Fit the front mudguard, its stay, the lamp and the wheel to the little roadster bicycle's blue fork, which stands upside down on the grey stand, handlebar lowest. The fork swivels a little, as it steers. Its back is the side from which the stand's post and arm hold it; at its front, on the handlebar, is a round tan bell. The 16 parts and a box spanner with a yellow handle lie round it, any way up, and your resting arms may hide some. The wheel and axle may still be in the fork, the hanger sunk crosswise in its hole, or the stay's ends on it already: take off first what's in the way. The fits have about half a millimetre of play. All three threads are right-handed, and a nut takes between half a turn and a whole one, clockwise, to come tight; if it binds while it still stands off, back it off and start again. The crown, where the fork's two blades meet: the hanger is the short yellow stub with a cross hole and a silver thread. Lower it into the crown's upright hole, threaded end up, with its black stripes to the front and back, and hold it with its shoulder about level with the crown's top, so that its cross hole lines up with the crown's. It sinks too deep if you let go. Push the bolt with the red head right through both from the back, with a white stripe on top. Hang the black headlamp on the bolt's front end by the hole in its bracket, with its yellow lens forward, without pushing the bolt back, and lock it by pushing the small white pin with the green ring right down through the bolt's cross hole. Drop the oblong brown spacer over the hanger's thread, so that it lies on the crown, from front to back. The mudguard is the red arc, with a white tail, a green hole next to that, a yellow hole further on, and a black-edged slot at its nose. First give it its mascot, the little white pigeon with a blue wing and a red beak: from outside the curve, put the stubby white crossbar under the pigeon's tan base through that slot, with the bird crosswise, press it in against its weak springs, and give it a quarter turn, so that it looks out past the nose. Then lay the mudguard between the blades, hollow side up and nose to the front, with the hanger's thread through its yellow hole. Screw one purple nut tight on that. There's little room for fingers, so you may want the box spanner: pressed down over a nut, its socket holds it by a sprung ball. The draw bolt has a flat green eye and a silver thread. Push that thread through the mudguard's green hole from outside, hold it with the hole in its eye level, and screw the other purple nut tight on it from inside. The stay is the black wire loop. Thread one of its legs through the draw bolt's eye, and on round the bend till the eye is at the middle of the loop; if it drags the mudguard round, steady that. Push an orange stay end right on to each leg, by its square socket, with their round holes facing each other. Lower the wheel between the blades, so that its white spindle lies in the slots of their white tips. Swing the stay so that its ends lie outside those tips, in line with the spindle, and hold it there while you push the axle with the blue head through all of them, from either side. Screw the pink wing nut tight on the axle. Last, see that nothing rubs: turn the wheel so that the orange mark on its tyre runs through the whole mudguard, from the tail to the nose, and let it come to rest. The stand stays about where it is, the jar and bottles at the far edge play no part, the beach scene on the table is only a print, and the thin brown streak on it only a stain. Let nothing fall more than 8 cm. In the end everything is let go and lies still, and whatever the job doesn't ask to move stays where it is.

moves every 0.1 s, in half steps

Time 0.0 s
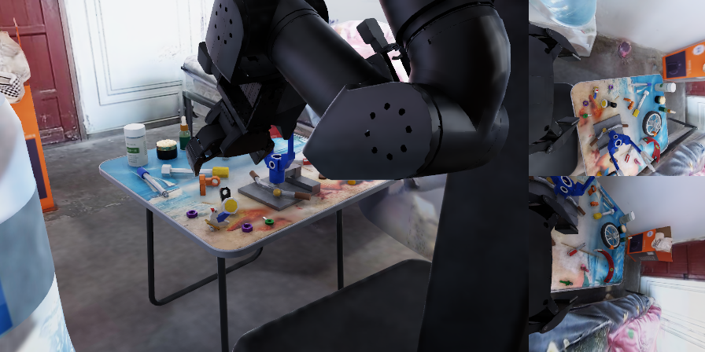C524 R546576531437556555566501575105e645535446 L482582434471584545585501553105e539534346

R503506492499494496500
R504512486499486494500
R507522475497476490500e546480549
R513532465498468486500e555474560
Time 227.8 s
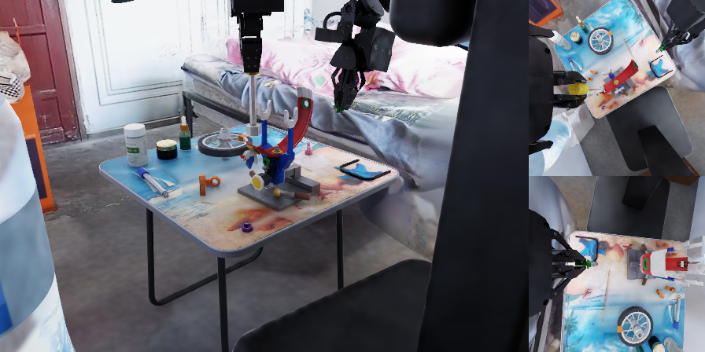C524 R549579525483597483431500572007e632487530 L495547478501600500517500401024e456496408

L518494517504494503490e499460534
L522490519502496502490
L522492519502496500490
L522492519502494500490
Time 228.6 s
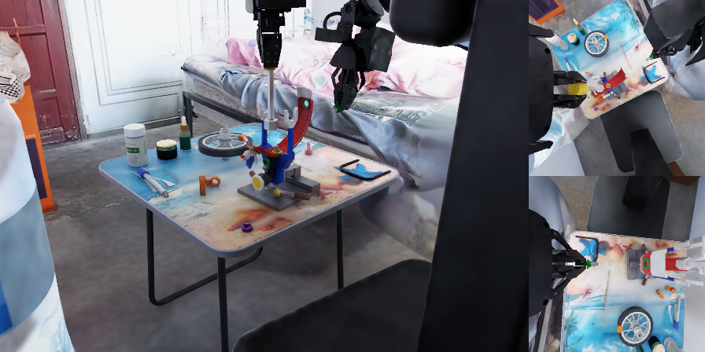C524 R549579525483597483431500572007e632487530 L504546483501600500522499403024e458487421

L509508511
L509508511e506488515
L507508511504496501490e504486513
L505504511
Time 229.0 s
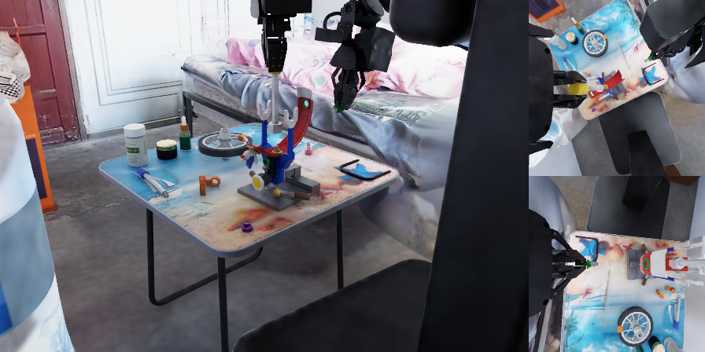C524 R549579525483597483431500572007e632487530 L506548484500600500524500403024e460486424

L505504509
L505504509
L505506509
L503504508
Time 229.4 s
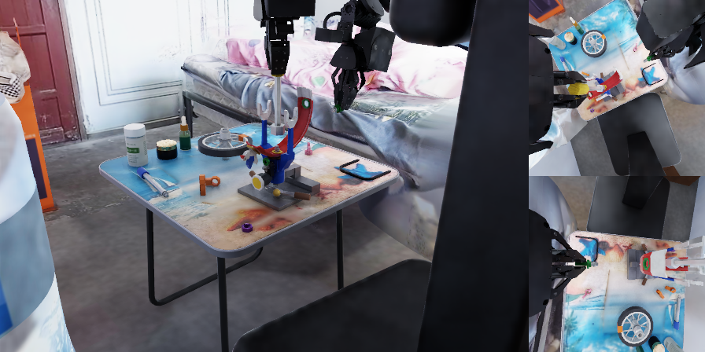C524 R549579525483597483431500572007e632487530 L507549485500600500524500403024e461487425

L501502506502498500490
L499502506
L499504506e501494504
L499506506e501494504
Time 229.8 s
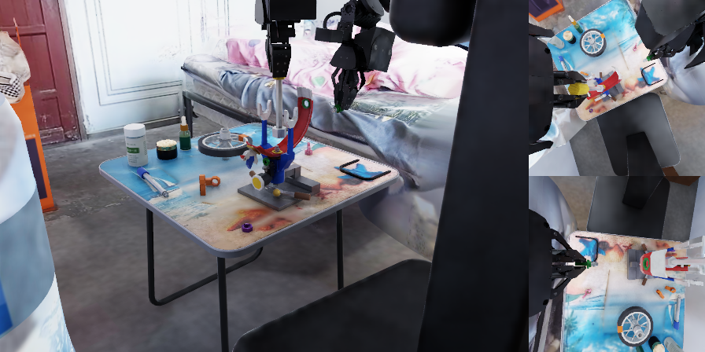C524 R549579525483597483431500572007e632487530 L508551485500600500525500403024e461487426

L497504506
L495504505
L497504504
L497506504
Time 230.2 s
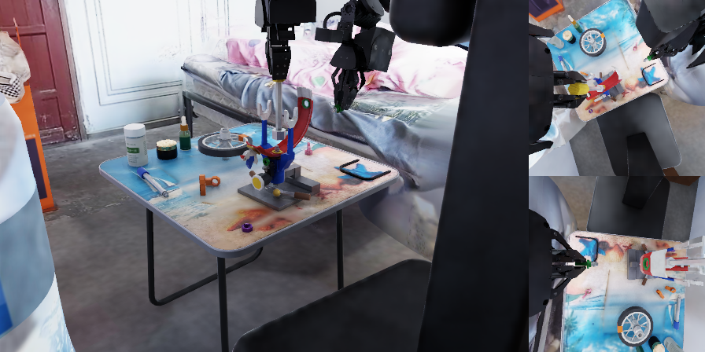C524 R549579525483597483431500572007e632487530 L508552485500600500525500403024e461487426

L497506504
L497506504
L497504506
L497502506
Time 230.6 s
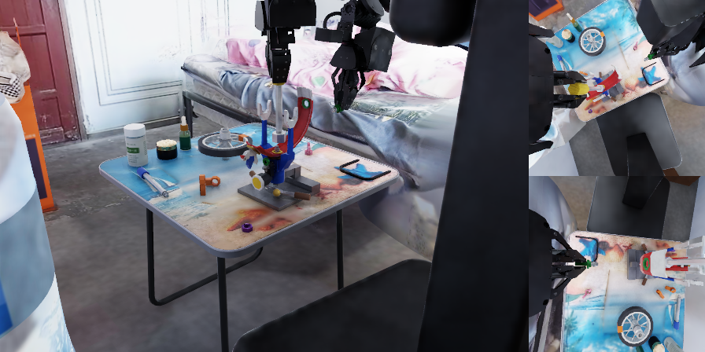C524 R549579525483597483431500572007e632487530 L508553485500600500525500403024e462488426

L497498506
L497498504
L497496504
L497496506
L497496506
L497496506
L497496504
L497496504
L499498504
L499498504
L499498504
L499498504
L499498504
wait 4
Le499470508
Le498440516
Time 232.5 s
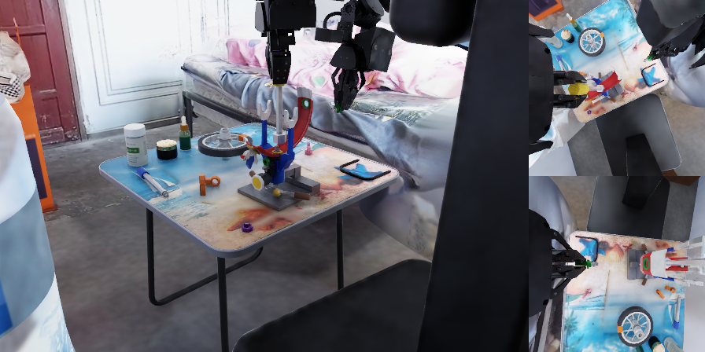C524 R549579525483597483431500572007e632487530 L508554486501600501525501403024e461485426

L496494499e500426518
L494494501e502426516
L494496501e506426515
L494496501e512424516
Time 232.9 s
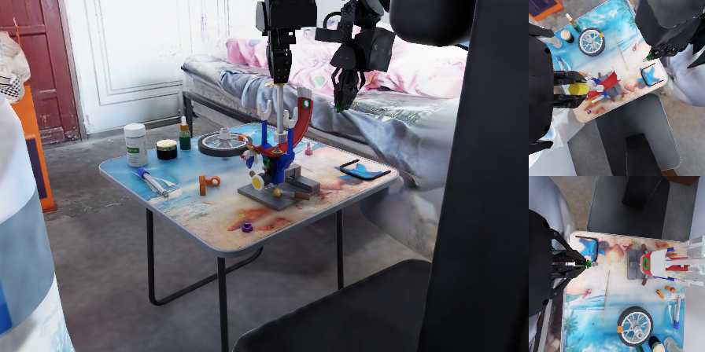C524 R549579525483597483431500572007e632487530 L508554486501600501525501403024e462472429

L492496501e514426514
L492496503e518426513
L492498501e522428513
L490498501e527430512
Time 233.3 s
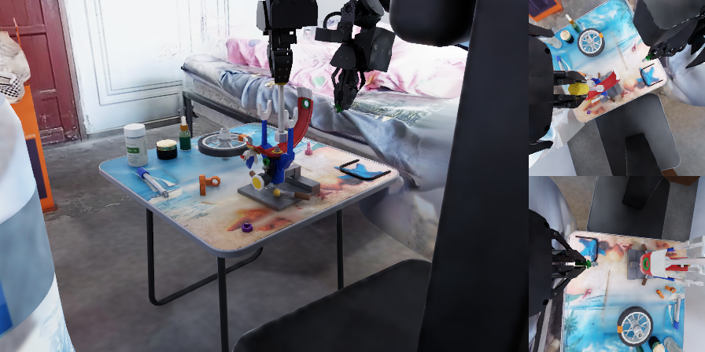C524 R549579525483597483431500572007e632487530 L509553486501600501525501403024e466456432

L490498501e531432510
L490498501e537434511
L490498499e535442511
L488498500
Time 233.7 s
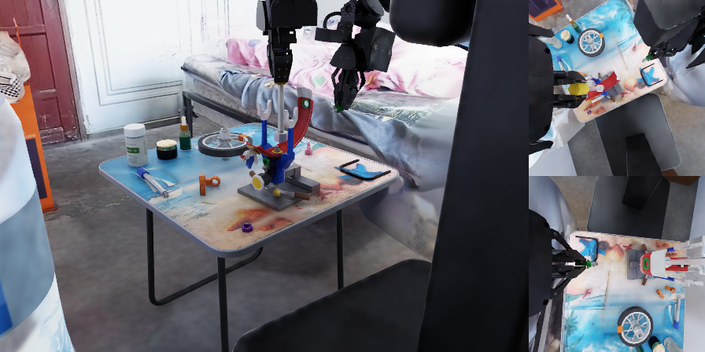C524 R549579525483597483431500572007e632487530 L508553486501600501525501403024e472445434

L490500501
L496500499
hold
hold
L498500498500482500490
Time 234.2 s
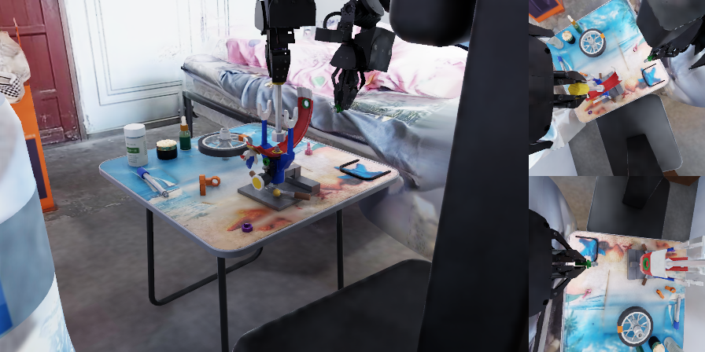C524 R549579525483597483431500572007e632487530 L508553486500600501525501403024e473444434

L496502497500466502490
L500502500498450500490
L504500501498438498490e485560510
L504498503500432498490e483562508
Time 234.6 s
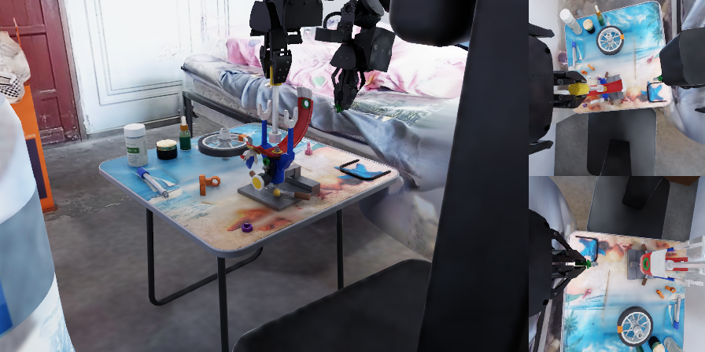C524 R549579525483597483431500572007e632487530 L507554485498600501561502421024e471451436

L508500503501432496490
L503500504500432498490
L497500504500430498490
L494502501500430500490
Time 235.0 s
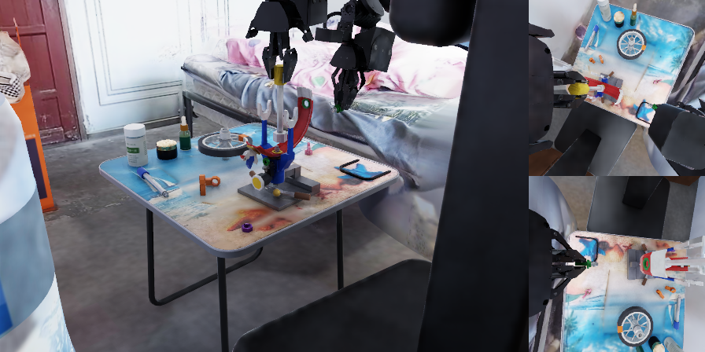C524 R549579525483597483431500572007e632487530 L509553485500600501591500459024e469455436

L490502501500432502490
L492502497498432500490
L495502495498432500490e474508470
L497502496498432500490e468518467
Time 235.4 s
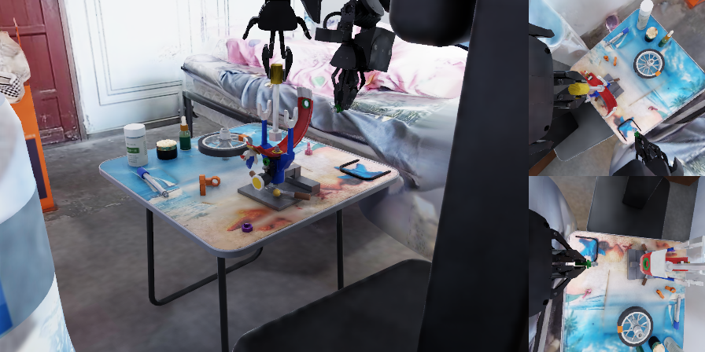C524 R549579525483597483431500572007e632487530 L507553486499600500600501509024e466454432

L505504493498434498490
L505502493500434498490
L503502492500434500490
L503504492498434500490e470546468
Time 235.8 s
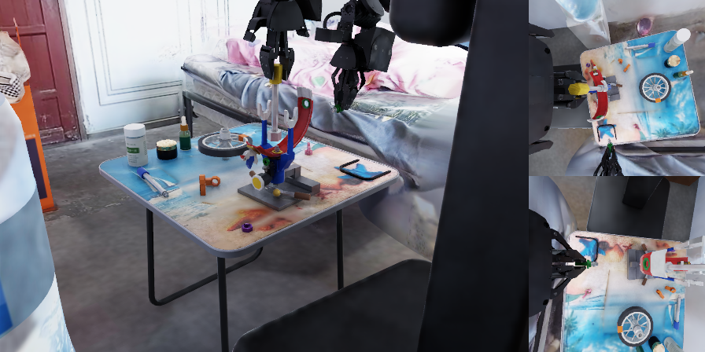C524 R549579525483597483431500572007e632487530 L507553486499600501587500550024e462456427

L507504493498434498490e464582465
L513502494501432494490
L517498496501434494490
L510498497501446496490e495562489
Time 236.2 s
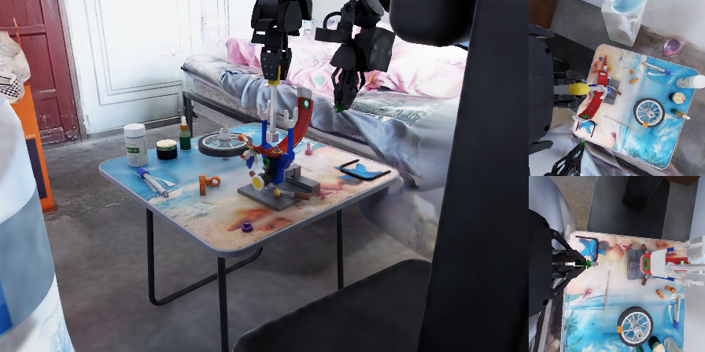C524 R549579525483597483431500572007e632487530 L507553485499600500549500587024e457471421

L510500497500458498490
L508500497500478498490
L506500497e500514498
Le499512496
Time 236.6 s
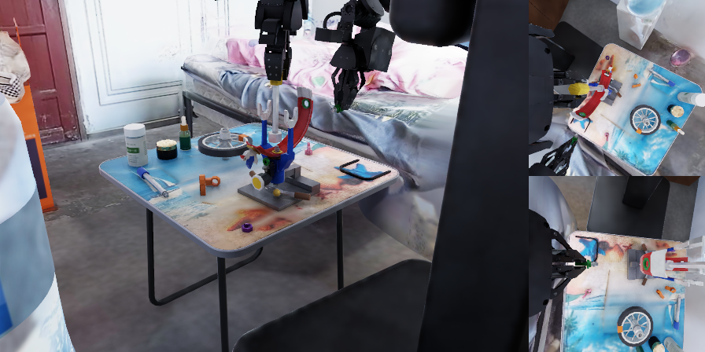C524 R549579525483597483431500572007e632487530 L508553485500600500536500593024e457476421

hold
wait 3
L502502500
L504506501
L504506501e501534494
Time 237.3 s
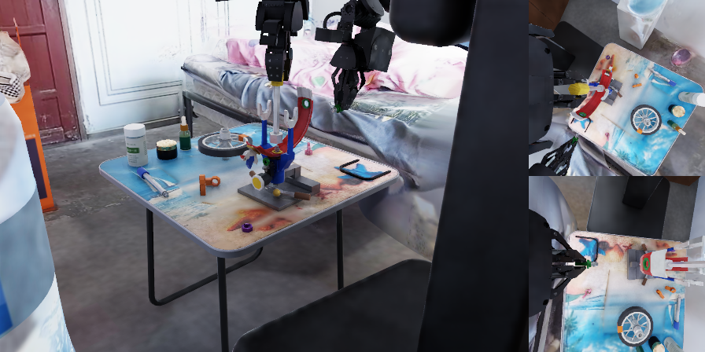C524 R549579525483597483431500572007e632487530 L508554485500600500536500593024e457478420

L502508500e501540492
L506508501499500496490
L504506503
hold
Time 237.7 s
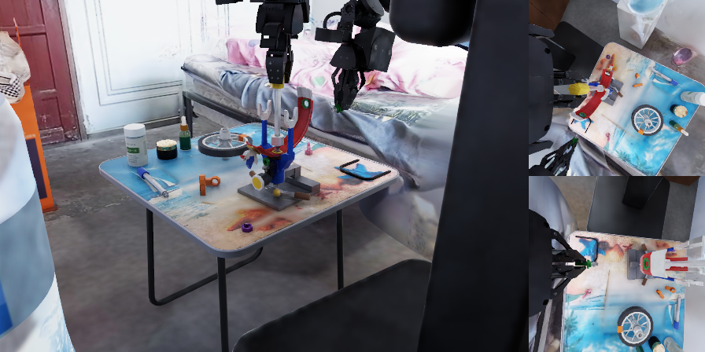C524 R549579525483597483431500572007e632487530 L509555485501600499537500593024e457482420

Le500512498
Le501510496
hold
hold
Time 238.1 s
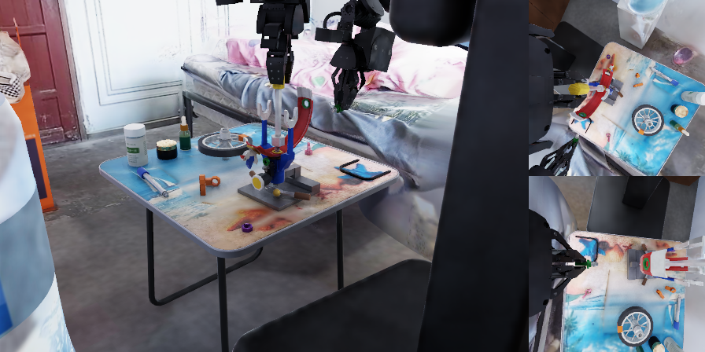C524 R549579525483597483431500572007e632487530 L509555485501600499537500593024e457484419

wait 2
L498502502
L498504500
L500506500
L500506500e501516496
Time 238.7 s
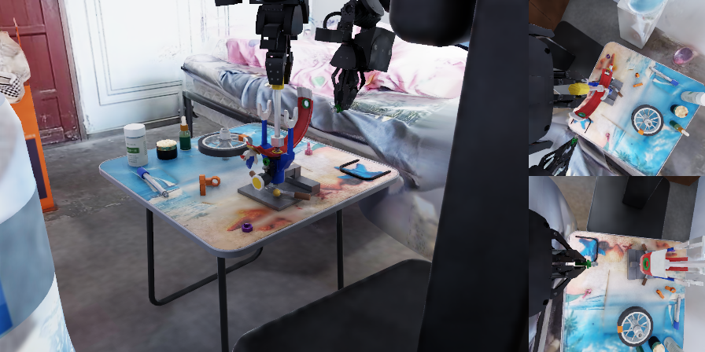C524 R549579525483597483431500572007e632487530 L509556485501600499536500593024e457484419

L500506500e501516496
L502504500
L500504500
L500506500
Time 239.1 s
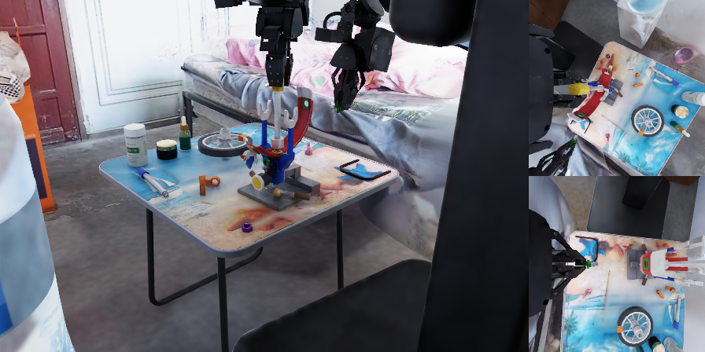C524 R549579525483597483431500572007e632487530 L509557485501600499536500593024e457486419

L500508500
L500508500
L500508498
L502508498
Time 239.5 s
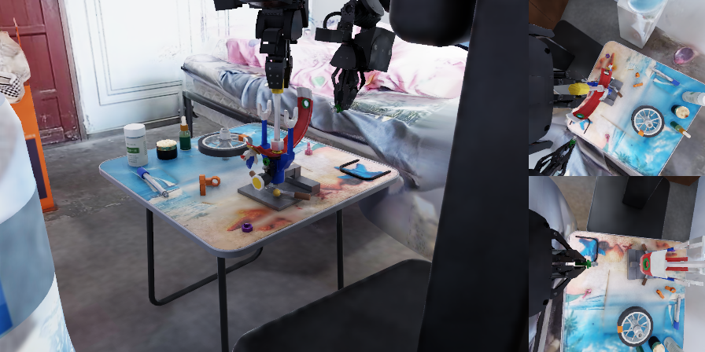C524 R549579525483597483431500572007e632487530 L509558485501600499536500593024e457486419

L502510500
L500500500
hold
L500498500
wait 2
L500500498500516500490
L500502498500532500490
L498508498502548500490
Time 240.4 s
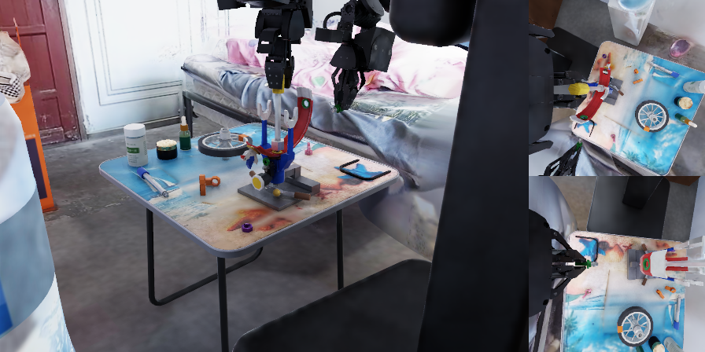C524 R549579525483597483431500572007e632487530 L509558485501600499551500586024e457485419

L496510497502558500490
L496508499500562500490
L496508499500562500490
L496506499500564502490
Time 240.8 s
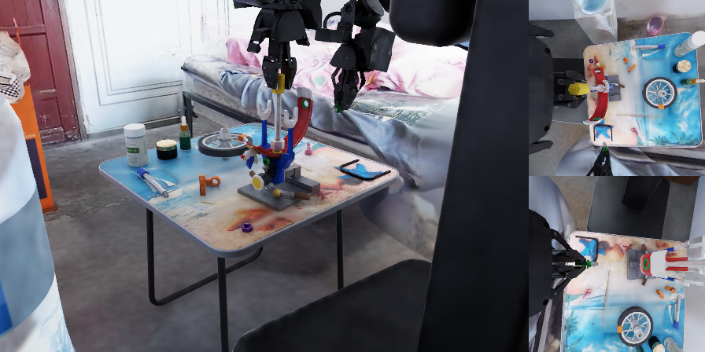C524 R549579525483597483431500572007e632487530 L509558485501600500584499554024e457481420

L496504499500562502490e514466532
L496504501500552500490e514468530
L496502501500542500490
L498502502500520500490
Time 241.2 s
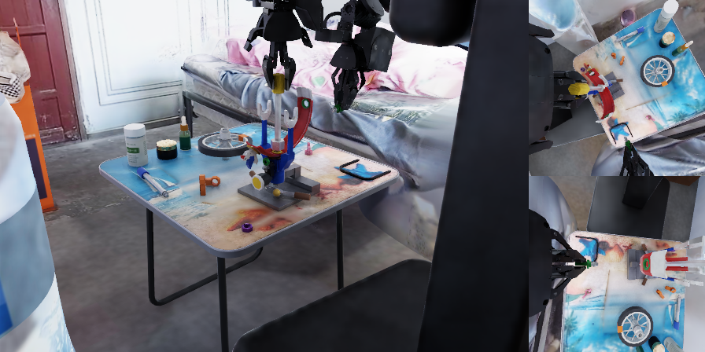C524 R549579525483597483431500572007e632487530 L508558485501600499597499523024e459476425

hold
hold
hold
L500500500
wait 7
Le505472509
Le510442515
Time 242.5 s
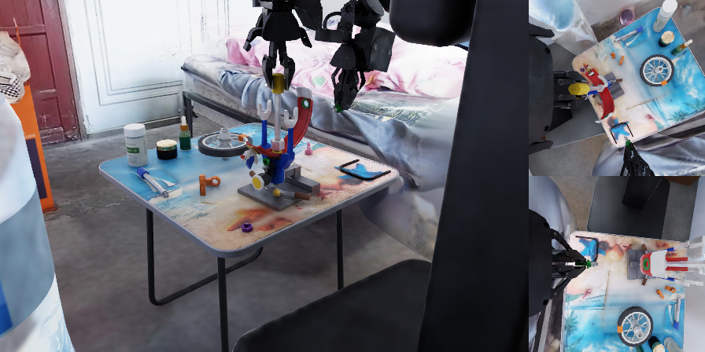C524 R549579525483597483431500572007e632487530 L508558485501600499597499523024e460472426

Le515430520
Le521432521
Le525434522
Le529434522
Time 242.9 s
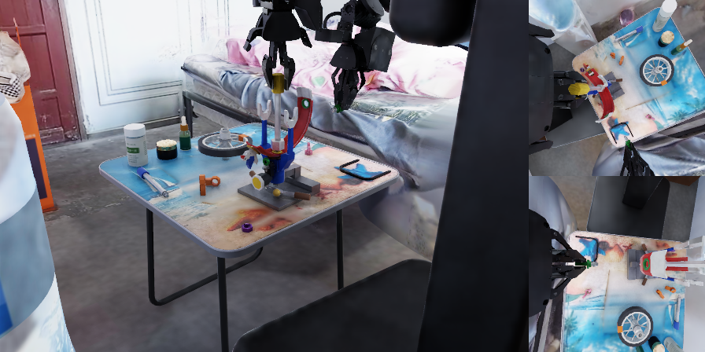C524 R549579525483597483431500572007e632487530 L508558485501600499597499523024e464459430

Le535436523
Le530452518
hold
hold
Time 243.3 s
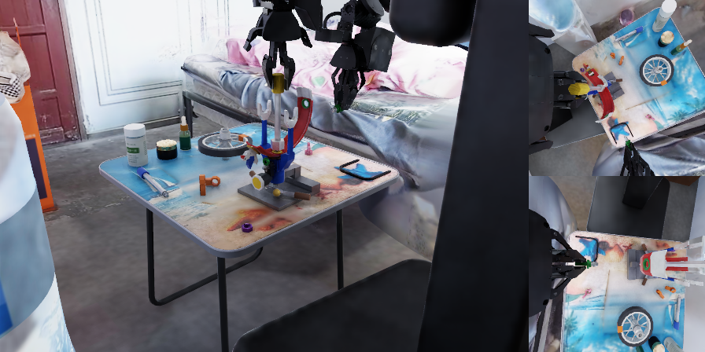C524 R549579525483597483431500572007e632487530 L508558485501600500597499523024e468451433

hold
hold
L500500498500516500490
L498504498500532502490
L498504502500548502490e501528510
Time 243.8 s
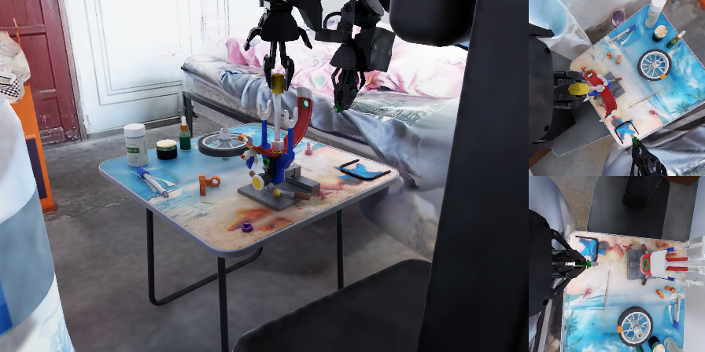C524 R549579525483597483431500572007e632487530 L508558485500600499600500506024e470451434

L500504502500558500490e498536512
L500504502500560498490
L500502502500562500490
L500502502500562500490
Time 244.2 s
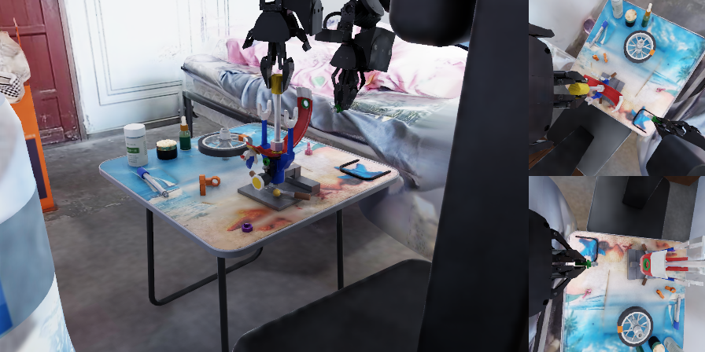C524 R549579525483597483431500572007e632487530 L507558485500600500593500462024e470455437

L500500502500560500490e499534508
L502500500500560500490e494532503
L504502501500562500490
L504502501500562500490
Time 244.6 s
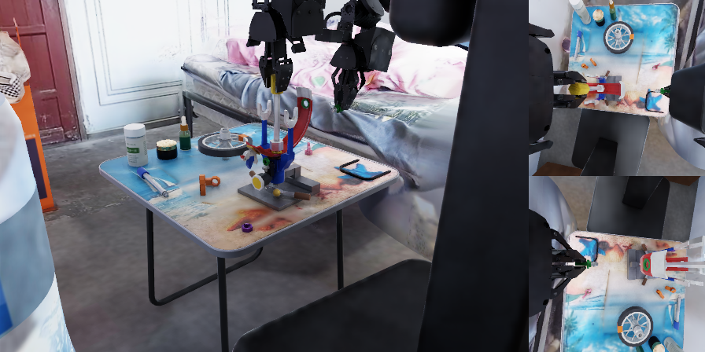C524 R549579525483597483431500572007e632487530 L507558486500600499567500426024e470459437

L504502499500562500490
L502502498502564500490
L500502498502564500490
L500502498500562500490
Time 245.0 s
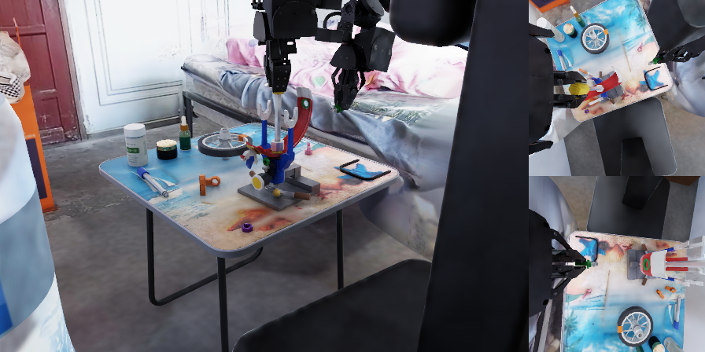C524 R549579525483597483431500572007e632487530 L507558486500600500528500404024e470453435

L498502498500562502490
L498502498500562502490
L498504498500562500490e492490487
L498508500500562500490e488500486
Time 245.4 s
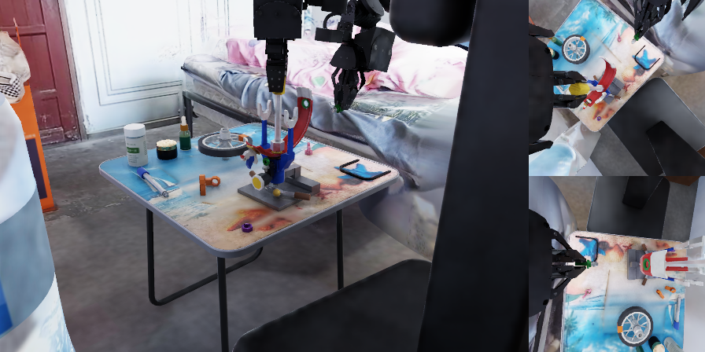C524 R549579525483597483431500572007e632487530 L508559486499600500483500402024e470448434

L498510498500562500490
L498508500500562500490
L498506500500560500490
L498504500500560500490e491510495
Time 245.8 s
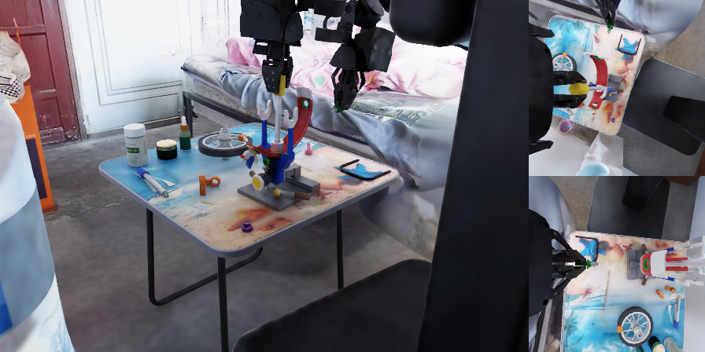C524 R549579525483597483431500572007e632487530 L508559486500600501446500416024e469447432

L498502500500560500490e488516496
L498502502500560500490
L500502502500560500490
L499506504500560500490
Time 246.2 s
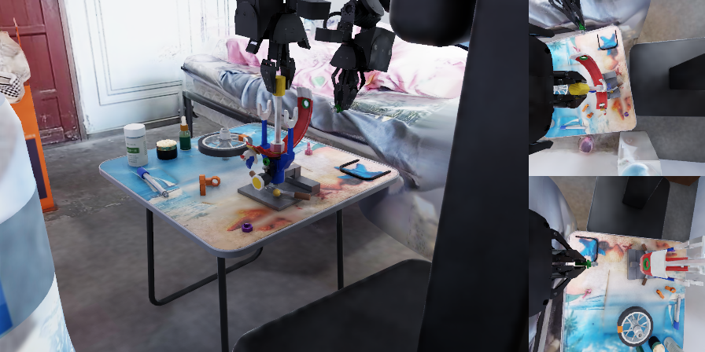C524 R549579525483597483431500572007e632487530 L508559486500600501412500453024e469449433

L499508504500560500490e501526510
L499508504500550500490e493532507
L500506502500540498490
L500506502500522498490
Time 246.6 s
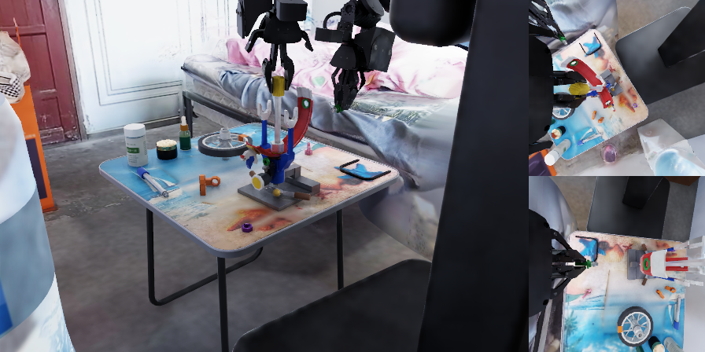C524 R549579525483597483431500572007e632487530 L508559486500600501401500485024e469452435

L500504502
hold
L500502502
L500500500
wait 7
L500500502498508500490
L497504504498518500490
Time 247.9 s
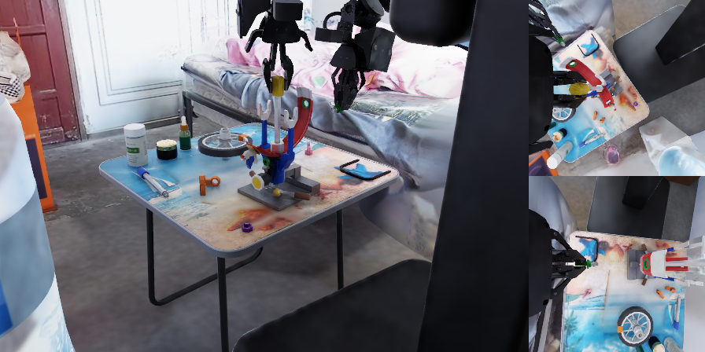C524 R549579525483597483431500572007e632487530 L508559486501600500400501491024e470453436

L499504504498526500490
L500502502500530500490e497528506
L500502502500532500490e494534503
L502502502500532500490
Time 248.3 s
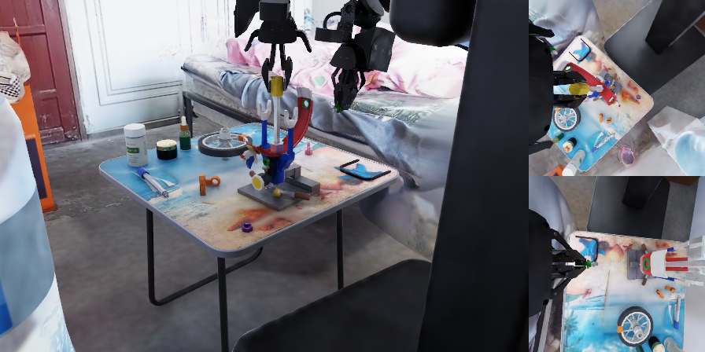C524 R549579525483597483431500572007e632487530 L508559486501600500401501513024e470456437

L502502502500532500490
L502500502500534500490
L500500502500534500490e499524506
L502500502500532500490e497528504
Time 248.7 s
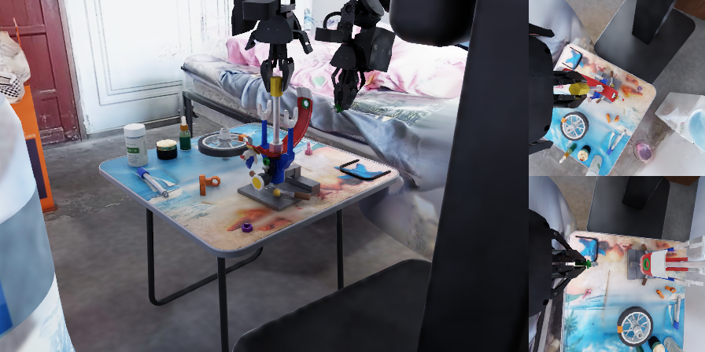C524 R549579525483597483431500572007e632487530 L508559486500600500407500537024e471458438

L504504501500532500490
L502504500500532500490
L502502500500534500490
L502500500500534500490
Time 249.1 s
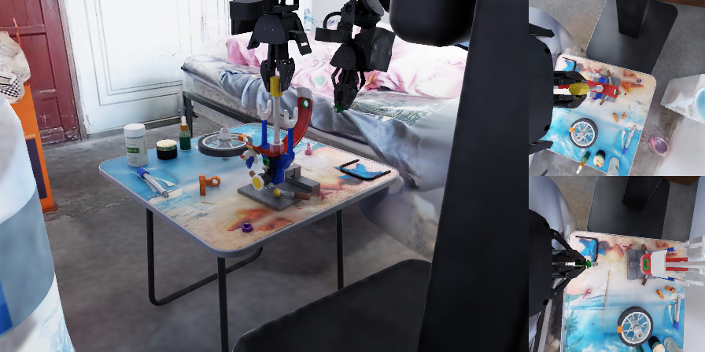C524 R549579525483597483431500572007e632487530 L508559486501600499417501555024e471461439

L502500500500534500490
L502500498502534500490
L502500498502534500490
L502500500500534502490
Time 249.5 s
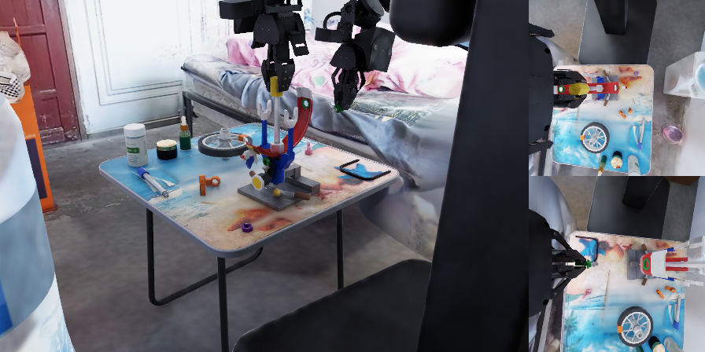C524 R549579525483597483431500572007e632487530 L508559486501600500433501574024e470461438

L502498500500534502490
L502498498502534500490
L500502498502534500490
L500506498500534500490
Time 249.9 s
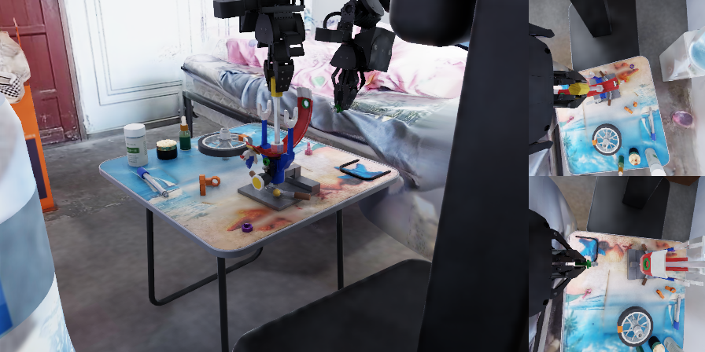C524 R549579525483597483431500572007e632487530 L508559486501600500452501588024e471457438

L500504500500534502490
L500502498502534502490
L498502498502534502490e495488491
L496500497500534500490e493490489
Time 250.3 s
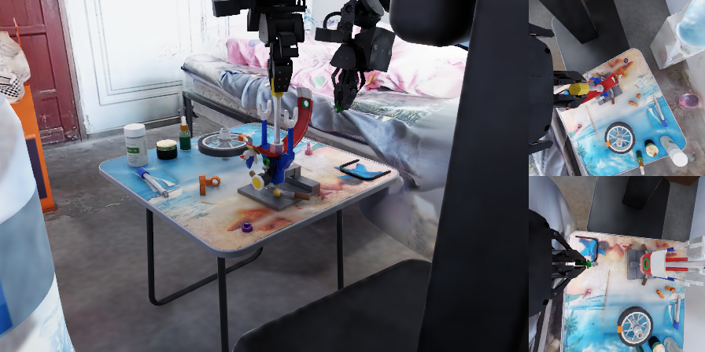C524 R549579525483597483431500572007e632487530 L509560486500600500478500598024e471453437

L498500498500534500490
L498500498500534500490
L498500498500532502490
L498500500500532502490
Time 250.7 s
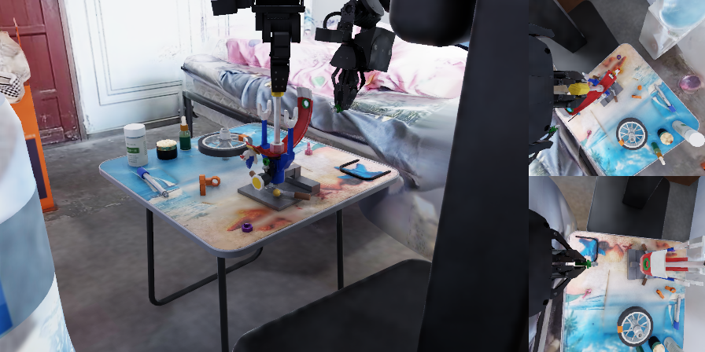C524 R549579525483597483431500572007e632487530 L509560486500600500499500600024e470450435

L498500500500534500490e491498489
L496504499500534500490e487504488
L498504500500518500490
hold
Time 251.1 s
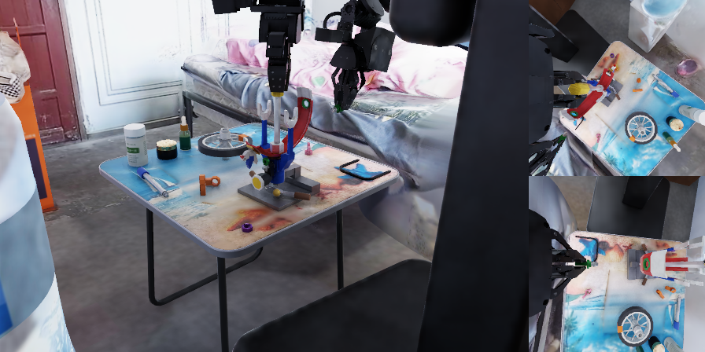C524 R549579525483597483431500572007e632487530 L509560486500600500520500598024e469450433

hold
L498500500
L500500500
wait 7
L498500498500508500490
L498500498502514498490
L498500498500522498490
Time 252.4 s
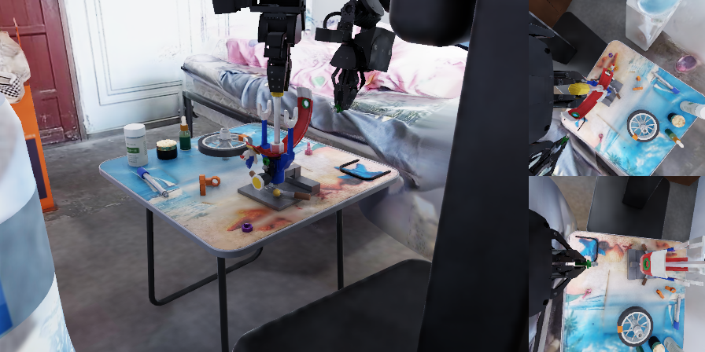C524 R549579525483597483431500572007e632487530 L509560485500600500527500596024e469449433

L500500498500526500490
L500500500500528500490e489508490
L500500500500530500490e487512490
L500500500500500500490
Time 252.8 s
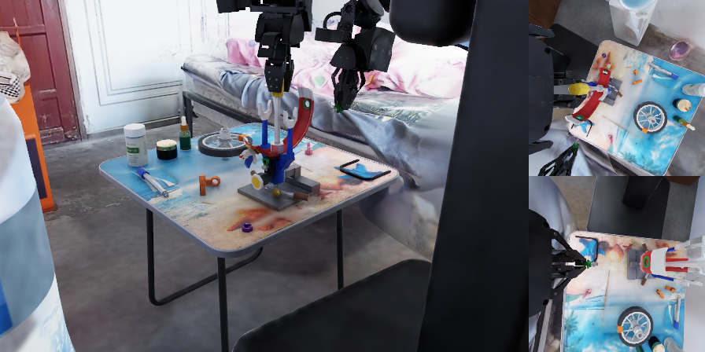C524 R549579525483597483431500572007e632487530 L509560485500600500543500590024e467450431

L500500500500500500490
L500500500500506500490
hold
hold
